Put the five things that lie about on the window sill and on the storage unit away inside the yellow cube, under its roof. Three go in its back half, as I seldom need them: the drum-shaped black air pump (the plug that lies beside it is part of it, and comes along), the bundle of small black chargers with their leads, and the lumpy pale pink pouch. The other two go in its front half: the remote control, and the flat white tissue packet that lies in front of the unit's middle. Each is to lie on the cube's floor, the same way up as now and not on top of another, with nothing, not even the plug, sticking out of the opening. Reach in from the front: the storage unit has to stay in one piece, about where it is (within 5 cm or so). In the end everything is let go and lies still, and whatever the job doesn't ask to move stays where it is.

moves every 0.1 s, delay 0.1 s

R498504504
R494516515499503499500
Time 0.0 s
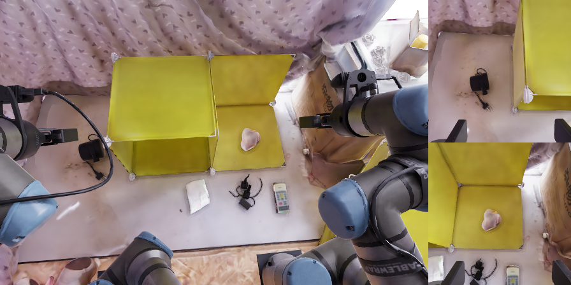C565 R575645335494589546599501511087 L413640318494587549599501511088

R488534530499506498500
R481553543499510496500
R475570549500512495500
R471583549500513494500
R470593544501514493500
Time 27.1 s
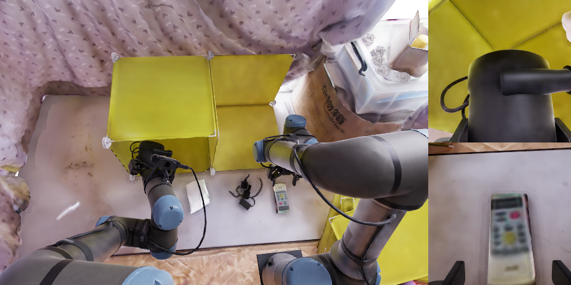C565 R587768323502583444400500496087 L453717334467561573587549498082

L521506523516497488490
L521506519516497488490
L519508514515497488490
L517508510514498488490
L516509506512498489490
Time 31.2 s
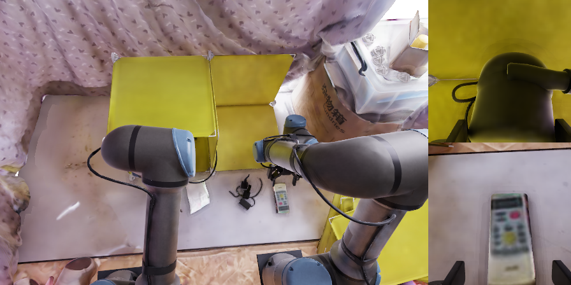C565 R587768323502583444400500496087 L461765400474557578597516520088

hold
L503501489
L509504459
L516505419500500501500
L517498391
L512488385501500502500
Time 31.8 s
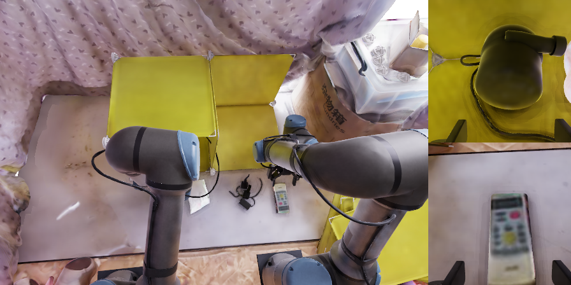C565 R587768323502583444400500496087 L465766381474557578597517520088

L506482399
L502484431
L500491468
L500496493
hold
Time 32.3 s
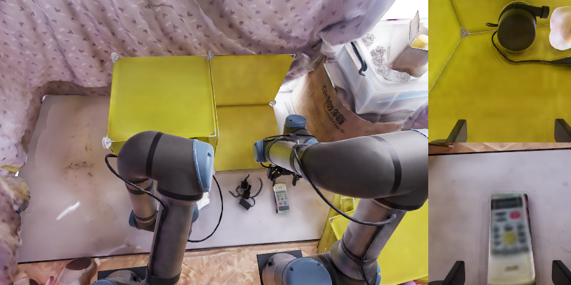C565 R587768323502583444400500496087 L467761347473556578596518520088

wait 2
L520501496499505500500
L568506481497519497500
L628511454494537493500
L599509460495530494500
L611509436493535494500
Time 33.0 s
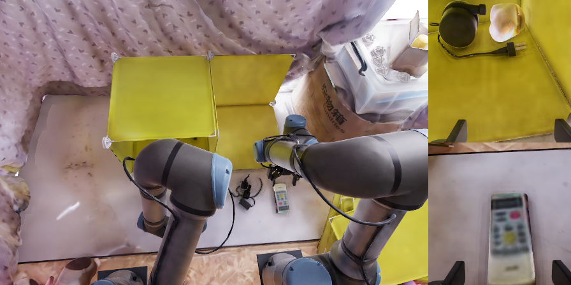C565 R587768323502583444400500496087 L494764338498561580599513492088

L617508411492540493500
L602507419493535494500
L572503426494528495500
L546502445496519497500
L537502453496516498500
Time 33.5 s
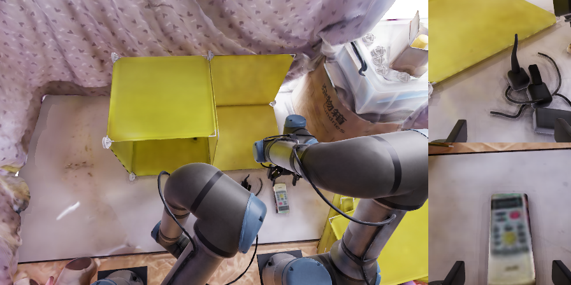C565 R587768323502583444400500496087 L536766306540566563584502445088

L508500488499504500500
hold
hold
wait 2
L506510508
L516527523501500499500
